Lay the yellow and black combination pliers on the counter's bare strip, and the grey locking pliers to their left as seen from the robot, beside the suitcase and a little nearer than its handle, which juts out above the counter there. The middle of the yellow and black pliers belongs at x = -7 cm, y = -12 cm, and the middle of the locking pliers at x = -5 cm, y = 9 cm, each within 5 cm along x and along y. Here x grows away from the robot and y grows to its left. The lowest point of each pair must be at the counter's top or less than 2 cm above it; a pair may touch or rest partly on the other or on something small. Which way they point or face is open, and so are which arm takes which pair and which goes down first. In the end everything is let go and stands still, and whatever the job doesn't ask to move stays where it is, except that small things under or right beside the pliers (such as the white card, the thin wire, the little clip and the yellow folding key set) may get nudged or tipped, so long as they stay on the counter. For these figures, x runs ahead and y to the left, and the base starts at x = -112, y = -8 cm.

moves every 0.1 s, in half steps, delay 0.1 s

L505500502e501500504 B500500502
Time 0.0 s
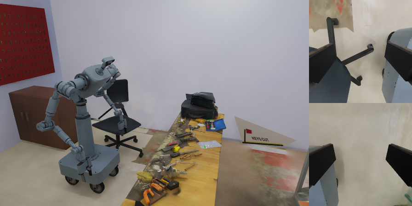C520 R341824629509599494465497406088e263698657 L397822835510600500465503406088e328688864

R495500493 L516496507501500497500e506500510
R495500493 L532494522502502493500e513498523
R498502494 L552490533502502488500e520496535
R498502494 L570484546503502486500e531494546
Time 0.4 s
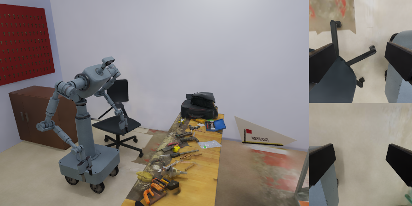C520 R341823629510599494465498406088e263698657 L402821839513599501465505407088e331688868

R496500495 L586478554504504483500e540492557
L603470560503506481500e550488566
L619460563504508477500e559484573
L636448561503510475500e569478578
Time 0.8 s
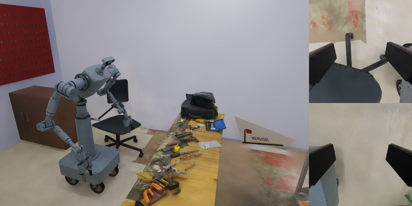C520 R341823629510599494465498406088e263698657 L422816852526596503463513408088e340686881

L647438556501512474500e580470583
L657424550500514472500e591462583
L661412538500516472500e599454582
L668400522498518473500e608446578
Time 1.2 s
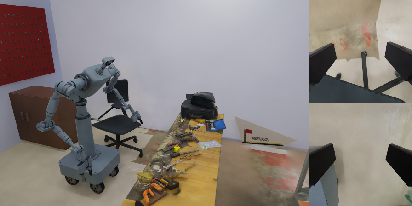C520 R341823629510599494465498406088e263698657 L450804862543590500460520411088e354680896

L667390505494522474500e617436572
L665378487492526475500e623424566
L656370471493528477500e629414555
L644364452495530481500e633404542
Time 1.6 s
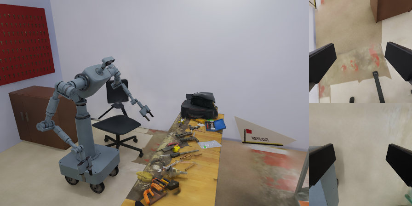C520 R341823629510599494465498406088e263698657 L490777863561578486449525417088e382664912

L631362434494532485500e634396529
L613362417493534488500e635386516
L593366403494536491500e631378500
L572372394499538496500e627374484
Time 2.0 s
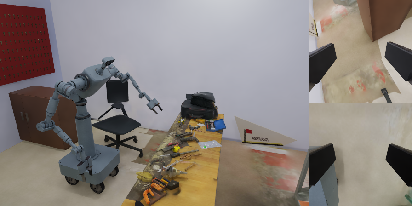C520 R341823629510599494465498406088e263698657 L516748848563570467434526430088e410641917

L552378387498538501500e621370468
L531388382502538506500e612368452
L512402383507538508500e606366437
L492416387511536511500e595368424
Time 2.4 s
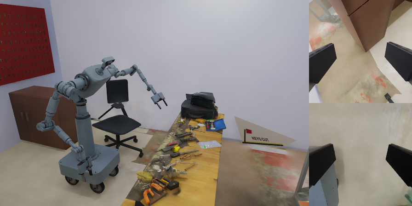C520 R341823629510599494465498406088e263698657 L526722823550571450417524450088e434614910

L475426394512532515500e580372413
L466436404516530513500e567378403
L456448416520528513500e555384394
L448458428524526516500e544392388
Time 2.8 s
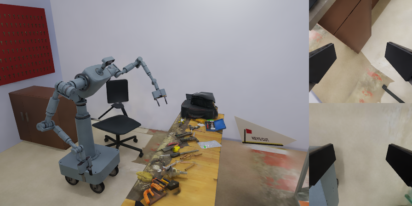C520 R341823629510599494465498406088e263698657 L520707801530580448405518473088e451588891

L444468440526522516500e533402386
L442476452527518513500e523410384
L442480463529516512500e513420385
L445484474530514512500e505430388
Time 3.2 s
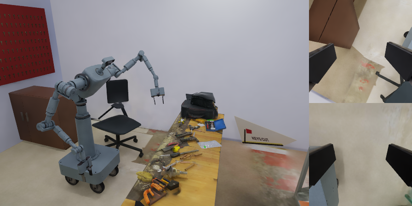C520 R341823629510599494465498406088e263698657 L508701789513591461401510491088e457568867

L448488484530512510500e499440393
L451490491529510508500e493448400
L456492498526508505500e488456408
L464494501523506504500e486466420
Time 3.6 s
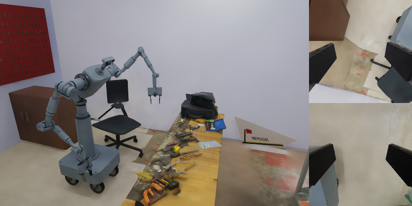C520 R341823629510599494465498406088e263698657 L497698785503598481400503500088e457556845

L469494504523504504500e487474430
L474496506520502501500e487480441
L479496506513502501500e488484453
L488498507509502501500e492490469
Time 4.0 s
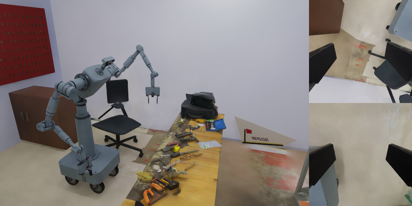C520 R341823629510599494465498406088e263698657 L492697786501600495400501503088e454550832

L493500505506500500500e496496484
L497500503e500500494
hold
hold
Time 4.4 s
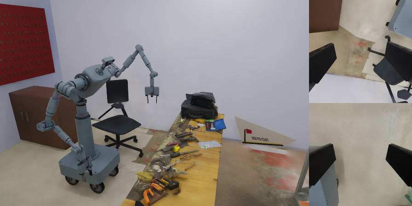C520 R341823629510599494465498406088e263698657 L490696786501600500400501504088e453549827

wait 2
B505500497
B510501495
B515501493
B518501492
B519501491
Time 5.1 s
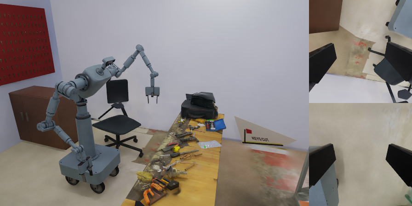C520 R343823628510599494465498406088e264698656 L491696785501600500400501504088e455549826

B519501491
B519501491
B519501491
B519501491
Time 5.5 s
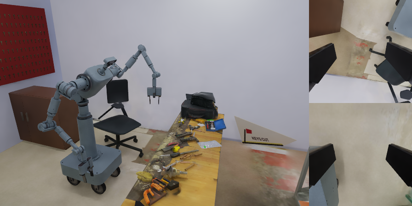C520 R345823626510599494463498407088e267698655 L496696780501600500400501506088e461549822

B519501491
B519501491
B519501491
B519501491
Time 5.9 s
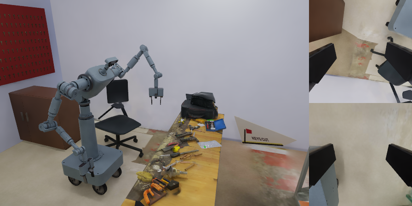C520 R347823624509599494462498408088e270698654 L501696775501600500400501508088e466549817

B519501491
B519501491
B519501490
B519501490
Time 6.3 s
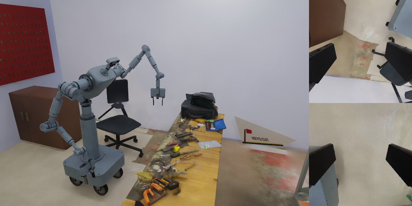C520 R349823622509599493460498408088e272698654 L505696771501600500400501509088e471549814

B519500491
B519500491
B519500491
B519500491
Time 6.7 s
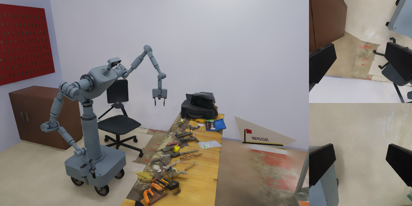C520 R351823619509599493459498409088e275698653 L511696765501600500401501511088e477549809

B520500491
B520500491
B520500491
B519500490
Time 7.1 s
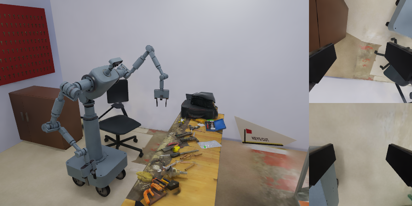C520 R353823617509599493457498410088e278698652 L515696761501600500401501513088e482549805

B519500491
B519500491
B519499491
B519499491
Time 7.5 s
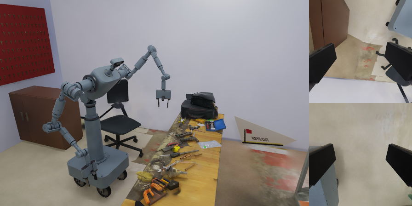C520 R355823615509599493456498410088e280698651 L519696755501600500401501515088e487549800

B519499491
B519500490
B519500490
B520500490
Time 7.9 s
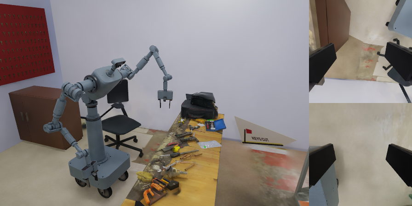C520 R357823612509599493454498411088e283698649 L524696749501600500401501516088e493549794

B520500491
B520500491
B519500491
B519500491
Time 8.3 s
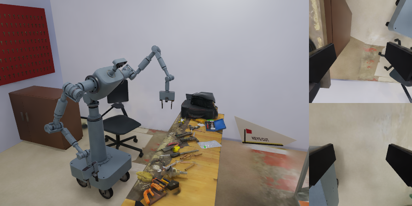C520 R360823610509599493452498412088e286698648 L529696744501600500402501518088e498549789

B519500491
B519500491
B519500491
B519499491
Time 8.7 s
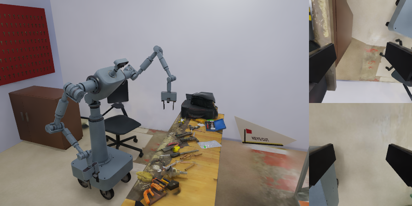C520 R361823607509599493451498413088e288698647 L533696739501600500402501520088e503549785

B519499490
B519499491
B520500491
B520500491
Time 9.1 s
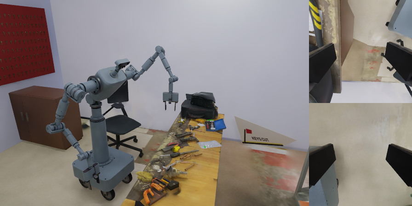C520 R363823605508599492449498414088e291698646 L537696733501600500402501521088e508549780

B520500491
B519500491
B519500491
B519500490
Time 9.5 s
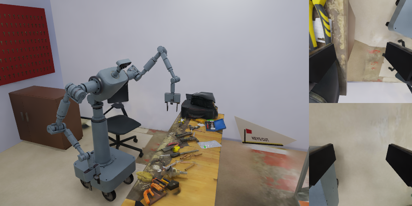C520 R365823602508599492448498415088e294698644 L541696727501600500403501523088e513549774

B519500490
B519500491
B519500491
B519500491
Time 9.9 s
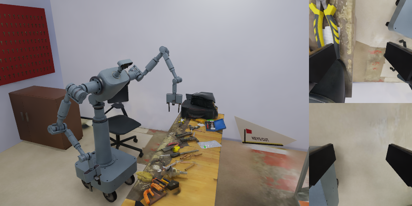C520 R367823599508599492446498416088e296698643 L545696721501600500403501525088e518549769

B520500491
B520500491
B520500491
B520500491
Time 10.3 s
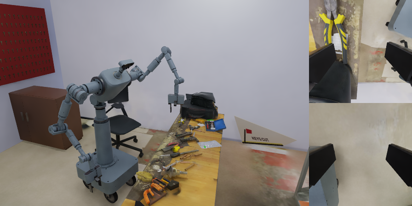C520 R369823596508599492445498417088e299698641 L549696715501600500404501527088e523549764

B519500490
B519500490
B519499491
B519499491
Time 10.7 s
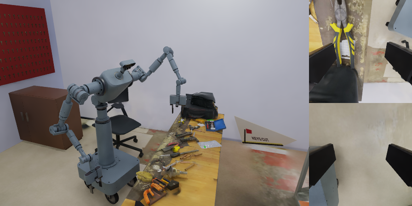C520 R370823594508599492443498418088e301698640 L552696710501600500404501528088e527549759

B519499491
B519500491
B519500491
B520500491
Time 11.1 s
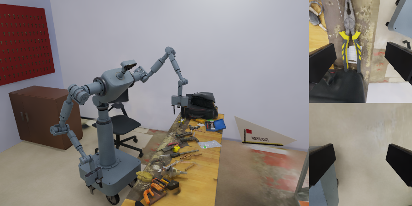C520 R372823591508599492442498419088e303698638 L556696703501600500405501530088e532549752

B515500493
B510500495
B505500497
hold
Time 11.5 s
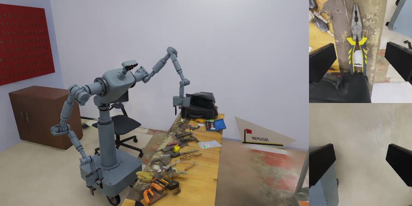C520 R373823589508599492441498419088e305698637 L559696699501600500405501531088e535549748

hold
hold
hold
L503510498500500500487
L505520496500500500487
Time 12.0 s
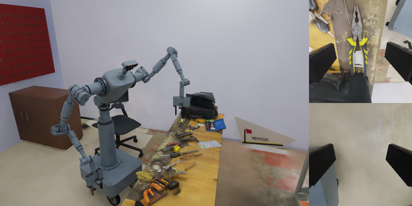C520 R373823589508599492441498420088e305698637 L559696698501600500405501532084e536549748

L503524498500500503494
L505524496
L503526498
L502526499
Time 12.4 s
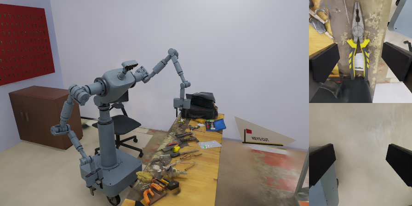C520 R373823589508599492441498420088e305698637 L560701698500600500405500531076e538552746

L502526499
L502526499
L500526500
L500524500
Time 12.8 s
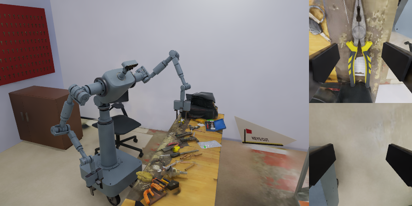C520 R373823589508599492441498420088e305698637 L560706698499600500405499531076e540556744

L500524500
L500524500
L498516501
L497514500
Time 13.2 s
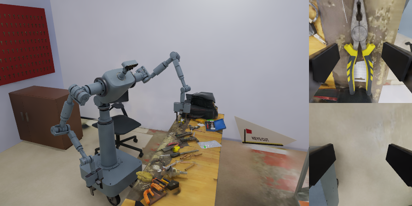C520 R373823589508599492441498420088e305698637 L560711698499600500405499531076e542559742

L500516500
L498516501
L500510500
L500506500
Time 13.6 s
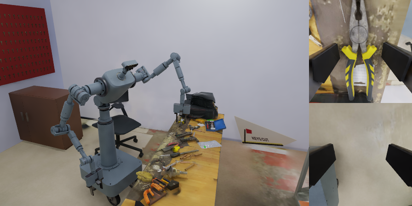C520 R373823589508599492441498420088e305698637 L560714697499600500405499531076e543561741

L500508500
L500506500500500500461
L500502500500500500461
L500500500500500500477
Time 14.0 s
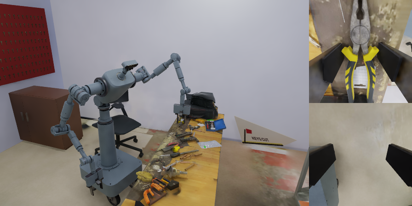C520 R373823589508599492441498420088e305698637 L560715697499600499405499531058e544562741

L500500500500500500480
L500500500500500500480
L500500500500500500480
L498488497
L496476495
L498472491
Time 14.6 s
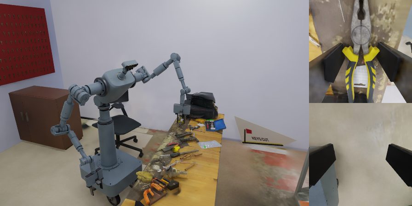C520 R373823589508599492441498420088e305698637 L560715697499600500405499531057e543562741

L497474487
L498484491
L500494497
hold
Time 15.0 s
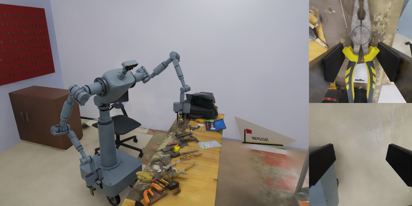C520 R373823589508599492441498420088e305698637 L559710696499600500405499532057e541559740

hold
L493500458499506498490e492506471
L458504361496516498490e475526408
L406510282492524503490e459546368
L392514313492522506490e462546388
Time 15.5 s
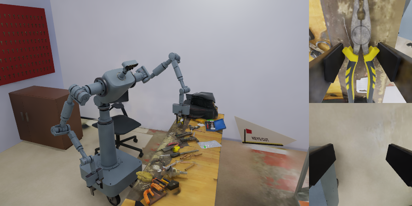C520 R373823589508599492441498419088e306698637 L554710677500600498407501538057e538561732

L440510418498510504490e481522449
L487502487
hold
hold
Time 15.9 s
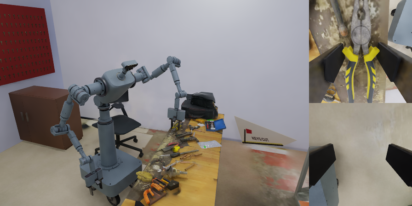C520 R372823589508599491440498420088e305698637 L542712659497600496411499545057e534566717

hold
L499508498
L499514496497500500490
L499516496
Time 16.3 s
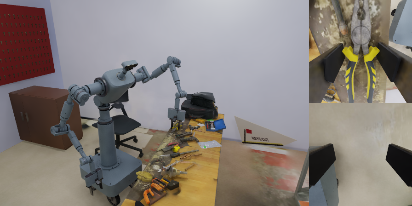C520 R372823589508599491440498420088e305698637 L542713658497600496411499545057e534567718

L499510498
L498508501
L500508500
L500506500500500500516
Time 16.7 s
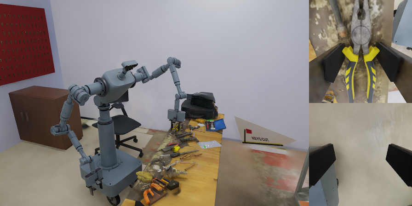C520 R372823589508599491440498420088e305698637 L542715658497600495411499545057e535569717

L501502502500502500516
L501500502500500500509
hold
hold
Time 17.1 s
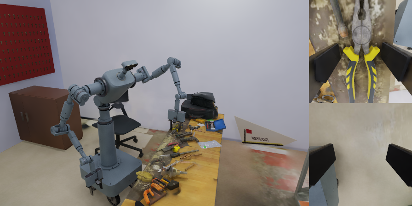C520 R372823589508599491440498420088e305698637 L542715658497600495411500545073e535569717

hold
L498488501
L498476501
L503470498
L505470496
L503484498
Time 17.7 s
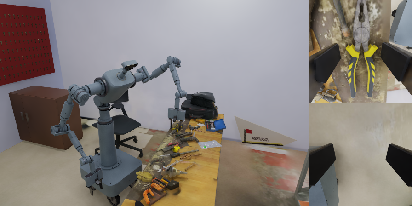C520 R372823589508599491440498420088e305698637 L542712658497600495411500545073e534566718

L502496499
hold
hold
L505498494502504499500e499506496
L516496472503516498500e499518483
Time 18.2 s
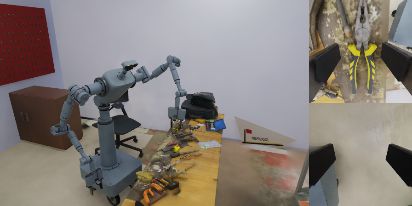C520 R372823589508599491440498420088e305698637 L543710657497600495411500545073e534565719

L531494445502530496500e497532470
L536492426504538495500e497544460
L533486416504542495500e494552454
L527484414503542498500e492556453
